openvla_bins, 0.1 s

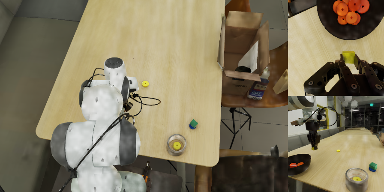R -111 65 1352, 0 56 83, -85 -44 30, 29. Camera 1297, 0 -52 -85

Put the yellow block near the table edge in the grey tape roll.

149 137 122 128 132 134 1
